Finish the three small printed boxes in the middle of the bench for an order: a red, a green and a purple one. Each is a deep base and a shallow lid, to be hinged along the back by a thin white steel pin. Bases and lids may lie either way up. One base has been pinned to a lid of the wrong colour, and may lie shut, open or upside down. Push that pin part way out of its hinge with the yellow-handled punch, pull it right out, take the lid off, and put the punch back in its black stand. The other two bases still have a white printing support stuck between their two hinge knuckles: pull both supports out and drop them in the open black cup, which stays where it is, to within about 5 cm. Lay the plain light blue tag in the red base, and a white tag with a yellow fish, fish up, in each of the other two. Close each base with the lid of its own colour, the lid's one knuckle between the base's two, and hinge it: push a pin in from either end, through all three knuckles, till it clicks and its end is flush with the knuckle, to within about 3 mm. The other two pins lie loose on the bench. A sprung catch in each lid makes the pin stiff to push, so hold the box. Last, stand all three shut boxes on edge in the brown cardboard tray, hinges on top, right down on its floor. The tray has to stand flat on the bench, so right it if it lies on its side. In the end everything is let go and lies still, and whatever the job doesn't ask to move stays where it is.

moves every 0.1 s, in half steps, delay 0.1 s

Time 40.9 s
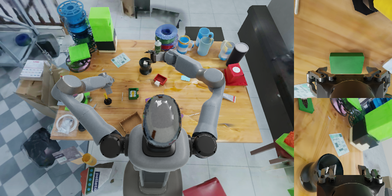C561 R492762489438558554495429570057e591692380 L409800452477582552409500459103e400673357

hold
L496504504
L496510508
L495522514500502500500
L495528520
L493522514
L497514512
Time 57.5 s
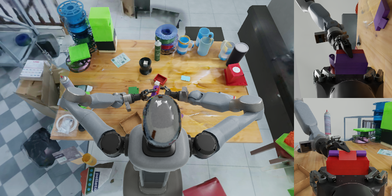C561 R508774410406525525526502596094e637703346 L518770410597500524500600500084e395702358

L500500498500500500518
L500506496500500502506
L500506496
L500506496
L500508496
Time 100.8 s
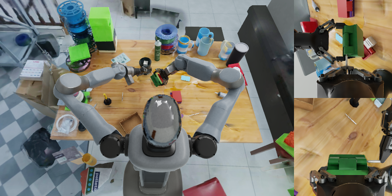C561 R513777440446584509449459575094e606677371 L506759450571555545438578502005e402671357

R496496502 L517512477
L509506490
L506502496
L504502496
L504502496
L506502496
L504502496
L504502496
L504502496500502500514
L504502496500502500507
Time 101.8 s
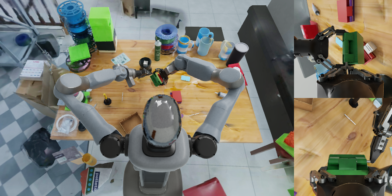C561 R512776440446584510449458575094e606677371 L508760447571555544438578502006e402671357

L504502496
R504504498 L504502496
R504504498 L504502496
R504504498 L502502498
R504504500 L494496510
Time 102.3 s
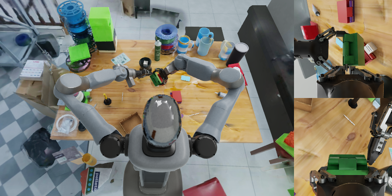C561 R512776441446583510449458575094e606677371 L508760446571555543438578502012e402671357

R504504500 L489490521
R504504500 L481484531498496498500
R504504500 L480482533494494496500
R504504500 L487486525475480485500
R504504500 L495492514459464474500
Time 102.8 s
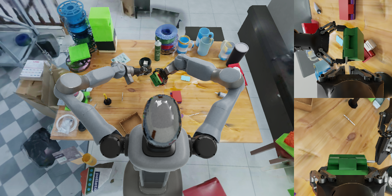C561 R512776441446583510449458575094e606677371 L505758451572555543441581495012e402671357

L500500504452462470500
L500504500450462470500
L500500502450460468488
L498498504450460468488e484528497
L500502500450462470495
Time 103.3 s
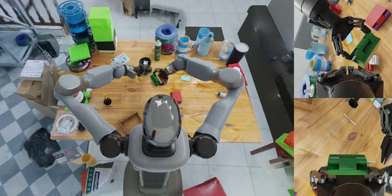C561 R512776440446584510449458575094e606677371 L505757452571555544481575437000e400675357

L502502500450462468500
L500500502450462468500
L500502502448460468500
L500500504457466474500
L500500502463472478500
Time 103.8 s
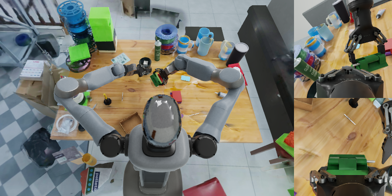C561 R512776440446584510449458575094e606677371 L506757452571555544522542412000e397680356

L498500502479484487500
L496500502496496496500
hold
hold
hold
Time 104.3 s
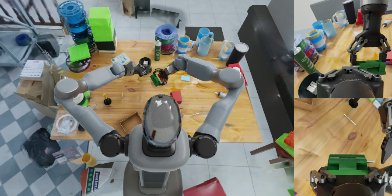C561 R512776440446584510449458575094e606677371 L506758452571555544533528410000e396682356

hold
L504504498
L508510492
L511512483
L515512477
L513514477
L513516477
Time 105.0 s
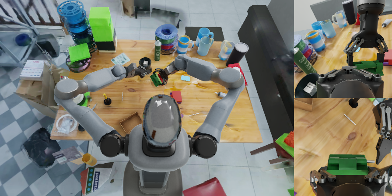C561 R512776440446584510449458575094e606677371 L508759449571554544534529410000e396682356

L513516477
L517516471
R496496502 L515516471
R496496502 L513516473
R498496500 L507512482
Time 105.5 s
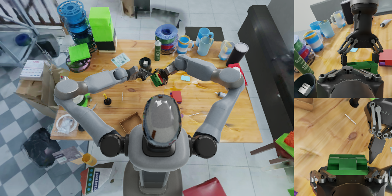C561 R513777440446584510449459575094e606677371 L510761446571554545534529411000e396683356

R498496500 L505510488
R498496502 L502508494
R496496502 L500504498
R498496502 L489494515
R498496502 L479486531
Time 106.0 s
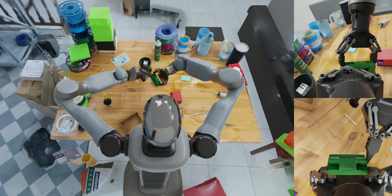C561 R513777440446584510449458575094e606677371 L510762445572555544533528410000e396683356

L483486529
L495492514
hold
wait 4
R491502482496500502490 L490496504
R480504467492498504490 L483494511
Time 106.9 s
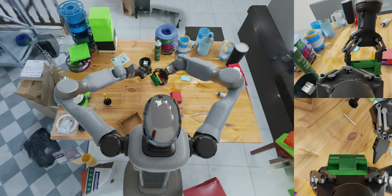C561 R512776440446583510449458575094e606677371 L508760449571555543533528410000e396683356

R463510434486494507490 L445492517
R450516410480494507490 L413494518
R441518391474492509490 L415500516
R436518385472492509490 L438502509
R434520379470492509490 L470502501
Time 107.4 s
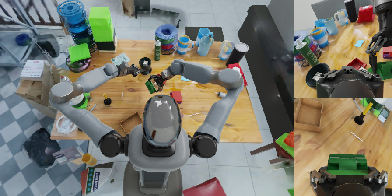C561 R501778422440580495449467579094e606679371 L494758451572555543533528410000e391683351

R430520373470492509490 L486502503
R430520369468492508490
R430518369468492508490e481548519
R434516377470492507490e481552519
R436516381470492507490
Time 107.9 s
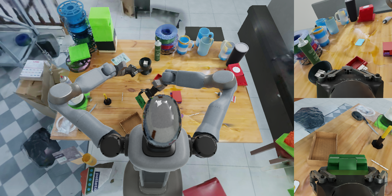C561 R481783388435569469446487583094e601688376 L491758452571555544533529410000e390683349

R445514397474494505490
R454514410476494503490
R469510437484496501490
R480506459490498500490
R491502482
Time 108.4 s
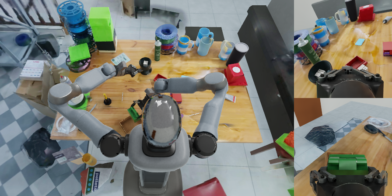C561 R471785370434561456443499582094e595695379 L491758452571555544533528410000e390683349

R497502488
R500500494
R500500496
R500500496
R500500496
R500500496
R500500496
R500500496
R500500496
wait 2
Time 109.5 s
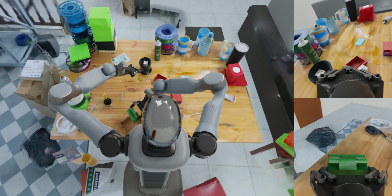C561 R470785368434560455443500582094e595696379 L491758452571555544533528410000e390683349

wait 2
R495504486
R491506472498498502490
R488508459498496504490
R488510457498498506490
R495512470
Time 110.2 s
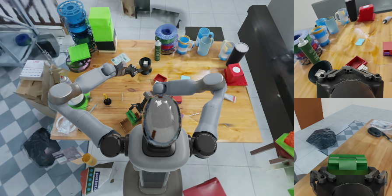C561 R468786363433558454443499582094e594698380 L491758452571555544533528410000e390683349

R501514488
R500516500
R500518502
R502518502
R502514504
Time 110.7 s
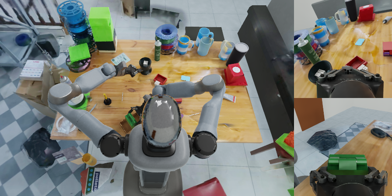C561 R467789359433557453442500581094e594701380 L491758452571555544533528410000e390683349

R502508504
R502504504
R502504504
R502504504
R502504504
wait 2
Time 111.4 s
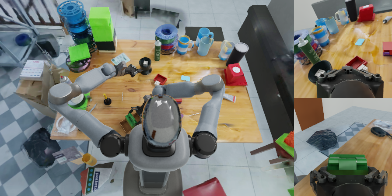C561 R467790360433557453442499582094e594701380 L491758452571555544533528410000e390683349

hold
R500508500
R500514500
R500522500
R498524500
R500524500
R500520500
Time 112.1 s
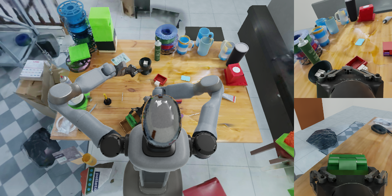C561 R467795360433557453442499582094e593704380 L491758452571555544533528410000e390683349

R500516502
R500512500
R500508500
R500506500e492494502
R502506500e492492502
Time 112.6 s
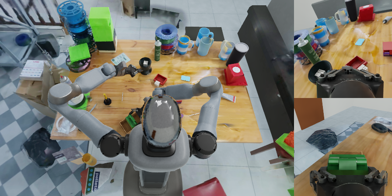C561 R467797360433557453442499581094e592705380 L491758452571555544533528410000e390683349

R502506502
R502506502
R504506502
R504506502
R504506502
R504506502502500498514 L488488499
R504506502502500498511 L474474499
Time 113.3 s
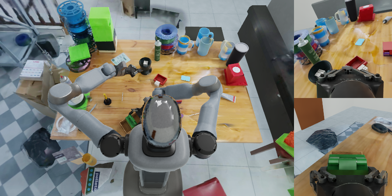C561 R467797360433557453442499581094e591704381 L491758451571555543533528410000e390683348

R506504504502500498509 L446444505
R504496504 L426424506
R519484513 L432434511
R531472521 L456456508
R532460530 L480480503
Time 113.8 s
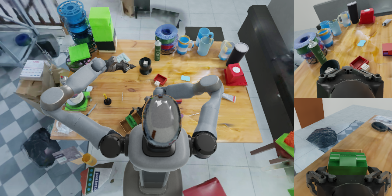C561 R470796362433558453442499581103e592702380 L478745451572555543533528410000e385681341

R526454533502498500500 L490492506
R502452548514492495500 L498498504
R479452565522488491500 L498498504
R471456596533482482500
R476466619541480478500
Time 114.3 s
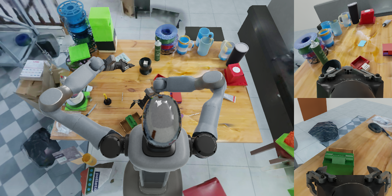C561 R472786374441567455436494576103e591692380 L476743451571555544533528410000e385680339

R491472641545482476500e426452510
R511486646543484472500e434470507
R525494639537488474500
R534498630535492476500
R556508627533494474500
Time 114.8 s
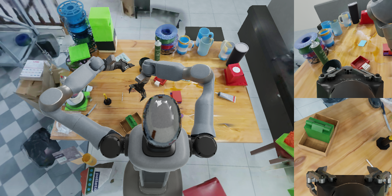C561 R475783407465591476422486561103e573682383 L476743452571555544533528410000e385680340

R566512625531494472500e474508503
R578518620529496473500e486520505
R577520608525500477500
R589522602523500475500
R597524599523502475500
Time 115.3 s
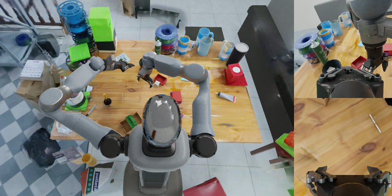C561 R497788440492600503416492553103e567682383 L476743452571555544533528410000e385680340

R603528593523502475500e510530506
R604532585521502477500e518540507
R589534562513506483500
R585532554511504485500
R560524535509502490500
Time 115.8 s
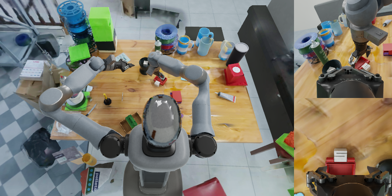C561 R519794459510598519416498554103e568687384 L476743452571555544533528410000e385680340

R537516518504502494500e518526501
R512506505e512522501
R500506498
hold
hold
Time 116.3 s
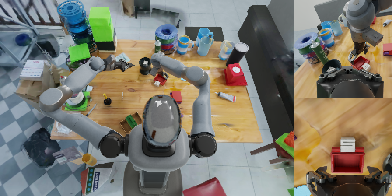C561 R526797463514597521416500555103e570691384 L476743452571555544533528410000e385680340

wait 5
R498510498
R498520498
R498534500
R502542504
R506536504e506540502
R506524506e510538502
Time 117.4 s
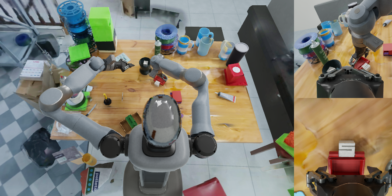C561 R526804463514597521416500554103e569695385 L476743452571555544533528410000e385680340

R500512502500502502460
R502502502500502500460
R502498502502502500460
R502498502502500500460
R500498502500498500460
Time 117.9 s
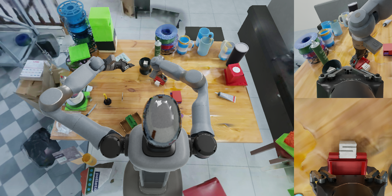C561 R526807463514597521417500555094e570699385 L476743452571555544533528410000e385680340

hold
hold
hold
hold
R500490500 L508510492500500500540
R500480500 L517518483500498498540
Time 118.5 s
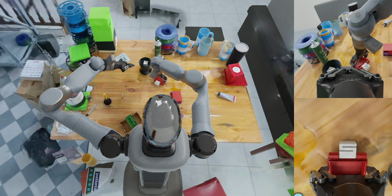C561 R526806463514597521416500555094e571699385 L476743452571555544533529410004e385681340

R494464494500506506490 L540542460500498496540
R491454486499510512490 L557560443500498494532
R480444469493520524490e562484491 L572574426498498492520
R470440451492530536490e583488486 L576574422498498492510
R459434436488538547490 L568568427498500492500
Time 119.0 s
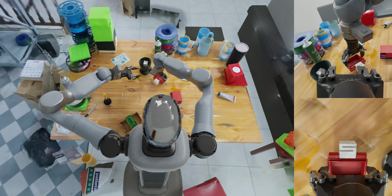C561 R524796459504598517424492565094e579695383 L488755442572551548539528412058e383684338

R454428426486540551490 L559558437498500494500
R459432436490536545490 L538540458
R465444444492530538490 L528524469500502498500
R472464457493518526490 L511510487
R485480471497510514490 L506508490
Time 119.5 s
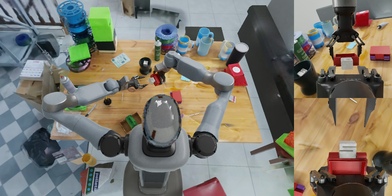C561 R514780443469594512458475587094e602695376 L498765432573548548540527412059e383688340

R489490485498504508490 L502502496
R496496494 L502502496
L502502496
L502502496
L502502496
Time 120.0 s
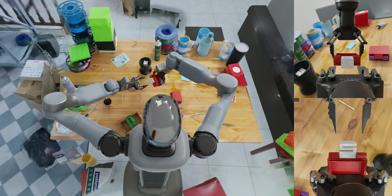C561 R513779441466593512460474588094e606696374 L498765432573548548540527412059e384688340

hold
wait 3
L506504504
L512506507500500498500
L523510515
L527514523502502498500
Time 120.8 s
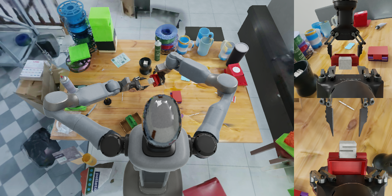C561 R513779441466593512461474588094e606696374 L501766432574548548540526412059e385688342

L523512519
L511510515
L505502512502498500460
L502498506502498500460
L500498502500500500460
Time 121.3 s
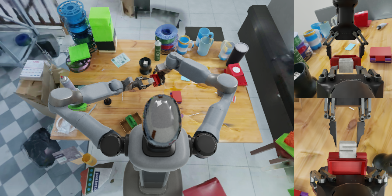C561 R513779441466593512461474588094e606696374 L505769435574547548540527412043e388689348

L500498500500500500464
L500498502500500500464
L500498502500500500464
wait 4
L496494498
L492490494
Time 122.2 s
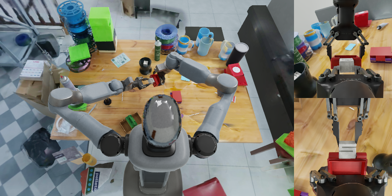C561 R513779441466593512461474588094e606696374 L505769435574547548540527412037e388689347

L485480489
R504502502 L483476485
R504502502 L481472483
L479472479
L487484487
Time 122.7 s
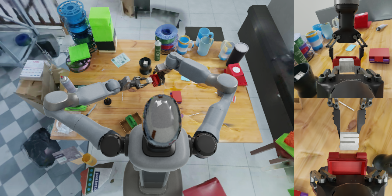C561 R513779441466593512460474588094e606696374 L500762431574547548540527412037e384688341

L500496494
L502502496
L502500496
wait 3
R512496491498502494490 L498488510502502506490
R523492485496502490490 L495474522505502512490
R553492469493504480490 L489450555515504525490
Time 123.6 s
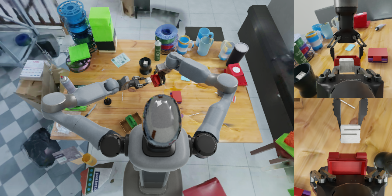C561 R515778440469594511461477589094e606695374 L499761431573549547538528412037e384686340

R586496458491506470490 L482436579522506537490
R604510459491510470490 L480438613532508546490
R610522467493512472490 L474454633537510554490
R623536472493514472490e525466479 L479484635537510552490
R627538476495516474490e523464479 L481504635538508548490e572480571
